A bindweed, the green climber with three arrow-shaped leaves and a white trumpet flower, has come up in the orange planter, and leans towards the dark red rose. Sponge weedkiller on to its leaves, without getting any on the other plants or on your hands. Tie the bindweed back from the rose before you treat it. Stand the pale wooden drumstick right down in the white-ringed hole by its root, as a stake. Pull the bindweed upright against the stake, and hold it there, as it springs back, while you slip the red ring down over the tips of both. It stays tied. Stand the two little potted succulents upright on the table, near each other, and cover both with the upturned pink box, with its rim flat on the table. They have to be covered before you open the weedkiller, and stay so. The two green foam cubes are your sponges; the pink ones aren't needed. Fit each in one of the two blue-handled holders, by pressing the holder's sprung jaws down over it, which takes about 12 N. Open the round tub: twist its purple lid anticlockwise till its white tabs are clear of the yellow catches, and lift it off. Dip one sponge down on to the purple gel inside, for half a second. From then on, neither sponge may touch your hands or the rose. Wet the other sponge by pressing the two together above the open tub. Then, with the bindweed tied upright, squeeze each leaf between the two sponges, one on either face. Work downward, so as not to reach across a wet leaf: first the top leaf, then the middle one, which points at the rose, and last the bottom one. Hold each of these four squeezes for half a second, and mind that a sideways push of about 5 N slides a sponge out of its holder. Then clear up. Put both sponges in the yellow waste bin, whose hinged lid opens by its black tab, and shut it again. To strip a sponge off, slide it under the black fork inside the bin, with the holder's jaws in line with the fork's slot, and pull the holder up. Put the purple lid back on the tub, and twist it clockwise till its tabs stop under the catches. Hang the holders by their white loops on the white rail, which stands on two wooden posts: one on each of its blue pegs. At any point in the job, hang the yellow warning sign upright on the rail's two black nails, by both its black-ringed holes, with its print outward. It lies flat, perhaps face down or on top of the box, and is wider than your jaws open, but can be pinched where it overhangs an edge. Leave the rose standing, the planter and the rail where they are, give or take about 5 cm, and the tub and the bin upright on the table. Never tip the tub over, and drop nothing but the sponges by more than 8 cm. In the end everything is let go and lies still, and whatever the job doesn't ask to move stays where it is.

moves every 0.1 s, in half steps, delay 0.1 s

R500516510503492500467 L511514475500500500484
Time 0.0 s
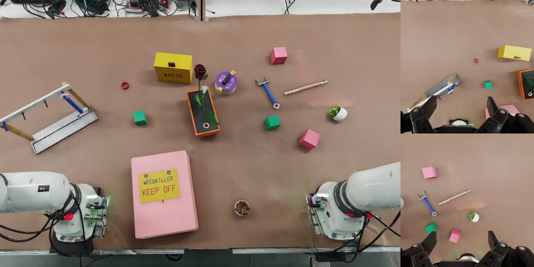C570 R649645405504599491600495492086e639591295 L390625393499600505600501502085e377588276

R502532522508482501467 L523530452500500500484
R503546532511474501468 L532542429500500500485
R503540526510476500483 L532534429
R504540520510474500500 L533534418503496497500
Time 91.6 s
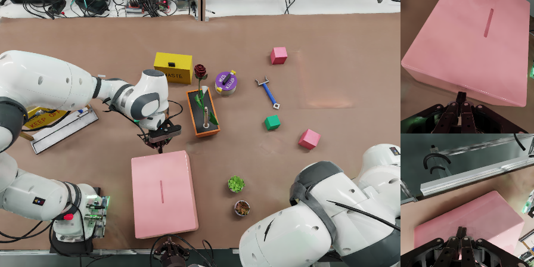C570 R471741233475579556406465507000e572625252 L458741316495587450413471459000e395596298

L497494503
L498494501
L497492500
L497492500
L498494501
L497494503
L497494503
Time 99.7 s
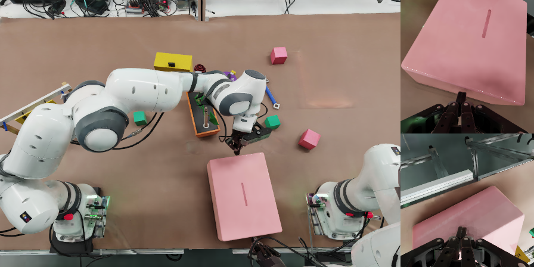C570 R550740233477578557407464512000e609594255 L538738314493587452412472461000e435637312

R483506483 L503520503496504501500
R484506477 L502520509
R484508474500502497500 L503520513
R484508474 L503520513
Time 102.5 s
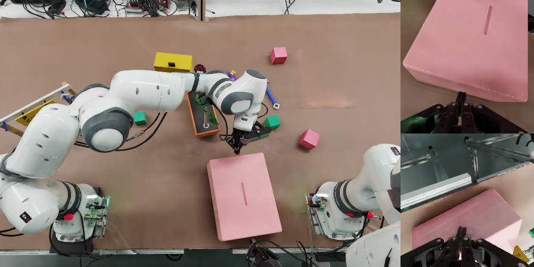C570 R548741231477578558407464512000e607596254 L538741315492587451411471464000e437641313

R495504491
R495504491
R495504491
R495502491
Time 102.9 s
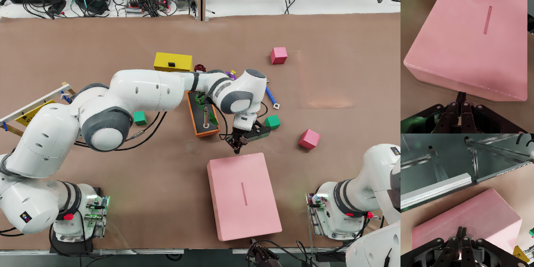C570 R548741231477578558407464512000e607596254 L538741316492587451411471464000e436641314

R497502490
R498502491
R498502494
R499502496
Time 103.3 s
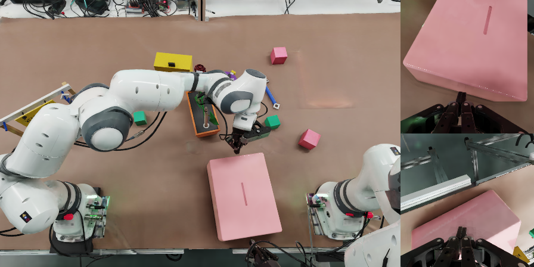C570 R548741230477578558407464512000e606596254 L538741315492586450411471464000e436641314

hold
hold
hold
hold
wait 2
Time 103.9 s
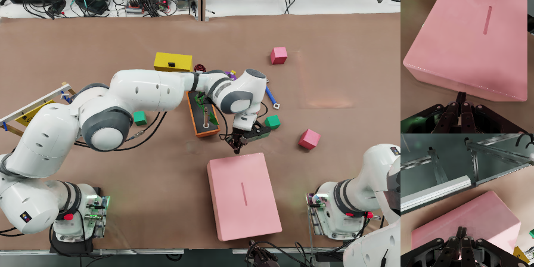C570 R548741230478578558407464512000e606596254 L538741315492586450411471464000e436641314

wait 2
R505460493499504498500 L494456518502496499500
R509422485499508498500 L490412535503494500500
R509414495502516499500 L480388548506488501500
R506414508503522503500 L469378554508482501500
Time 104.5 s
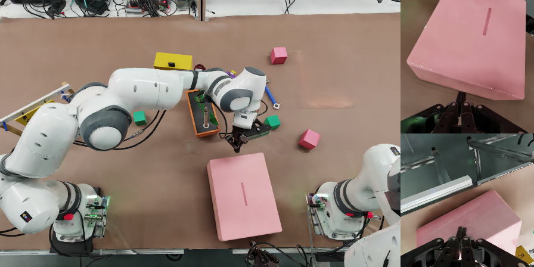C570 R548739228482579558407467517000e606596254 L538737317493587451412471462000e435639314

R509428524504528505500 L463384549508478501500
R509452526503522503500 L463416528506482501500
R509460529503524500500 L455426521504480502500
R510464534501528502500 L455430521503476500500
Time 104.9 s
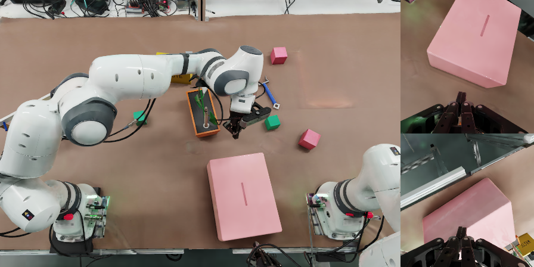C570 R550730229489578562410466527000e611594254 L534722327497589455415474454000e429630314

R508460538501532502500 L455426530504472499500
R503464532500526503500 L462436526503476497500
R504462533500528503500 L456436531504474499540
R507460533500530503500 L451436535507472499540
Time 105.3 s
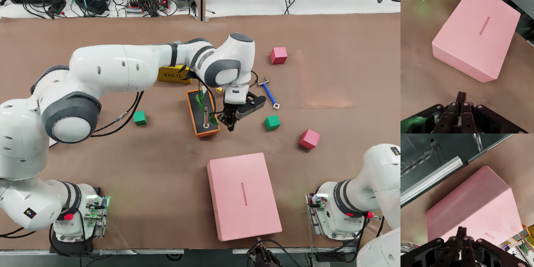C570 R551727233500577564413468538000e611594255 L529714332500591458421474445000e423621313

R509458539500534503500 L446432542507468499540
R505462532501528504500 L454444533506474498540
R505462535501530504500 L447444536507472499540
R508464535501532504500 L445446540507470499536
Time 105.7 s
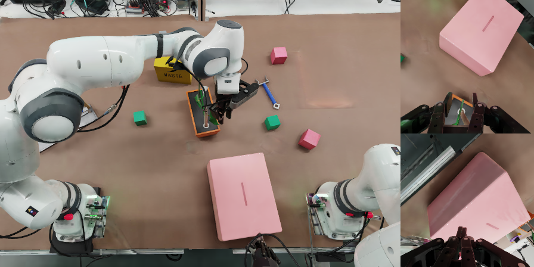C570 R552724237510577564419469550000e611594256 L522707338504592462428476435042e416614311

R509462536500536503500 L437446547507466499524
R505466532500528503500 L450452536504472499511
R505464535500530503500 L442456540507472499500
R507464536500532503500 L439458543507470499500
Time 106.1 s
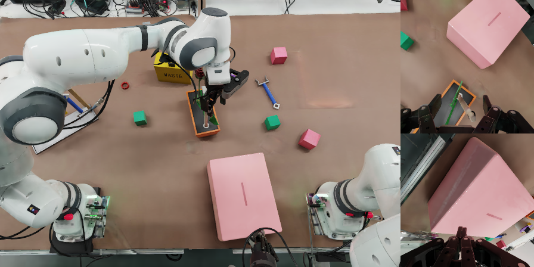C570 R553721241520576562426470561000e610593258 L515701346506594466437478425072e411608308

R509462539500536503500 L434460549507466499500
R505466532498528504500 L445464537506470498500
R505466535498530504500 L442466540506470498500
R508466535500532503500 L438470541507468499500
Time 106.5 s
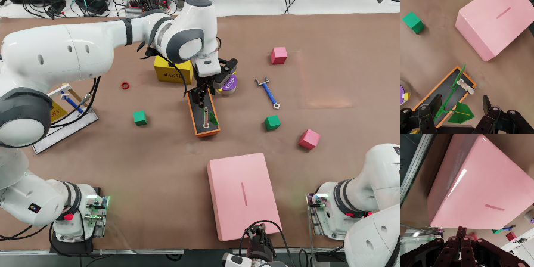C570 R554718245531575558435472571000e610593259 L506698353508595471448479417072e405604305

R509464539498536501500 L430472547507464499500
R507468533500528503500 L442474537506470498500
R505470535498530501500 L438478538506470498500
R508468535498532501500 L435482541506468498500
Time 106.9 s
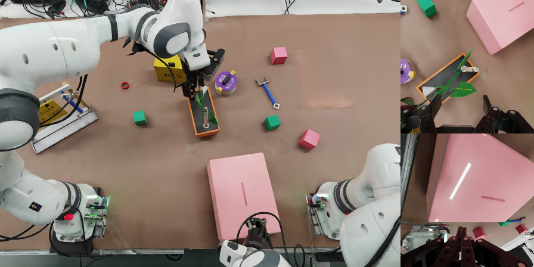C570 R555715249540575553445473579000e610593261 L496696360509597476460482410072e401600303

R509466536498536501500 L427486547506464498500
R505470532498530504500 L442486537506470498500
R505470535498530504500 L438490538506470498500
R508470535498532501500 L435492538506470498500
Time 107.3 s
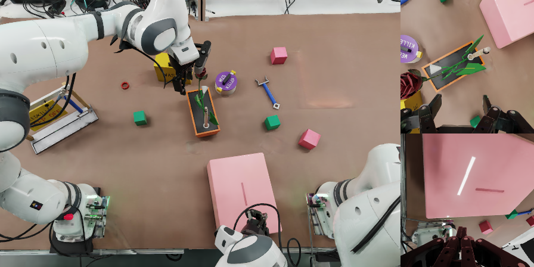C570 R555713253549574546457475587000e610593263 L487697367509598480472483405072e398598301

R511468538498536501500 L428496544507466499500
R507472533498530501500 L438494535506472498500
R505472535498532501500 L437498537507470499500
R508472535498532501500 L432502538507470499500
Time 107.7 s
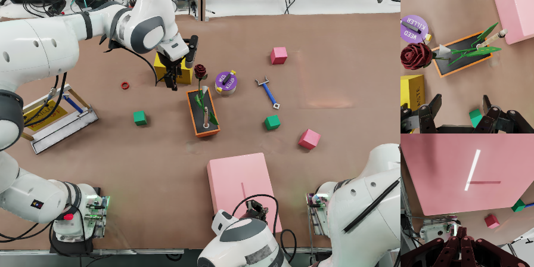C570 R556711258557573537469477592000e609593265 L477699373510598484485485402072e395597299

R508470538497536500500 L425506544508466501500
R505474532498530501500 L437502537508472501500
R504474533497532503500 L432504538508472501500
R504474533498532501500 L430508537510470502500
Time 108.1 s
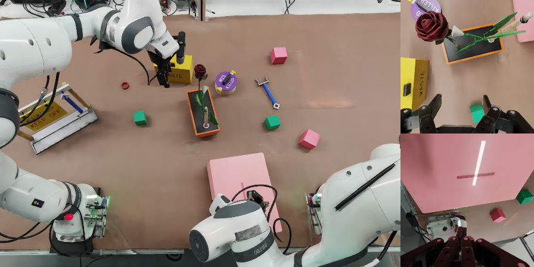C570 R557709263563572527481480596000e609593267 L468703379510599486499486401072e393596299

R507474536497536500500 L421514542511468504500
R505476532498530501500 L433508535510474502500
R504478533498532501500 L431510536508474504500
R502478534497534500500 L430514537508472504500
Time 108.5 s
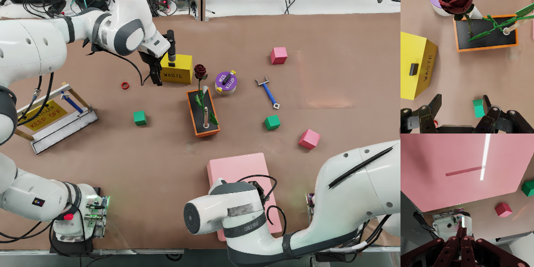C570 R557707267568571517495482598000e609593270 L459708384509599490512489401072e391595299

R504478536497536500500 L421518542508468504500
R503480532497530500500 L436514535508474504500
R501482533497532500500 L434518536508472504500
R501482533496534498500 L432524538508470504500
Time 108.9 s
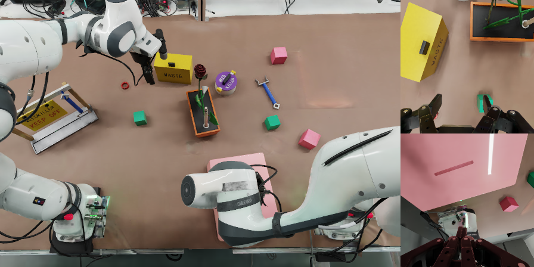C570 R558705272571570505508485598000e609593272 L449713388507599492524491403072e389595300

R499482537497536497500 L428530541508468504500
R498486533499530498500 L440524537507474502500
R496488532497532497500 L438530538507474502500
R494490534497534497500 L438538541507472502500
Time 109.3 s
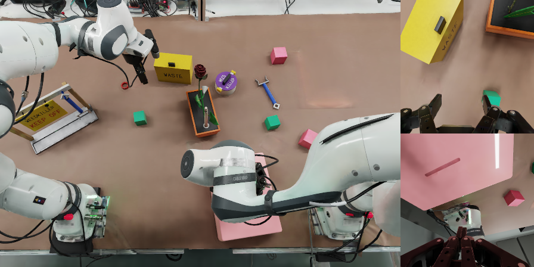C570 R558702277572569493522487597000e609593275 L439717392505600495537493407072e388596301

R494492536496536495500 L432546546505468503500
R493494532496530495500 L442538540504472502500
R492494535496532495500 L441542541504472502500
R490494535496534495500 L439544543505470503500
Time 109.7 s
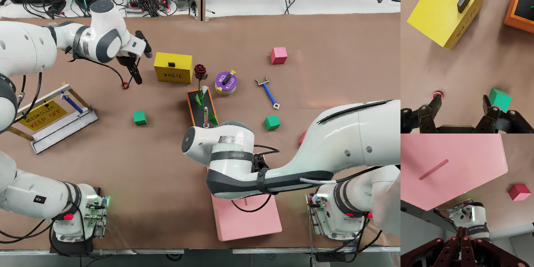C570 R558701282571567481535489593000e608594278 L430724395504600496549495413072e387597303

R489494540493536495500 L430550545505468503500
R490494535496530495500 L444540539505474503500
R489494537496532495500 L441544538505472503500
R488496536496534495500 L438546538505470503500
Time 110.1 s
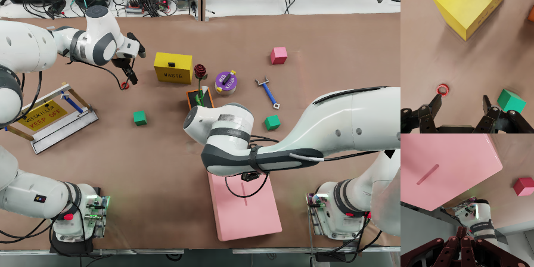C570 R558700287569565469547491588000e606595281 L422731399502600497560496420072e386599308

R488494539493538495500 L431552542505466503500
R490496535495530497500 L441542536505474503500
R489496540495532497500 L444552536505476503500
R488496541495534494500 L447558533505476503500
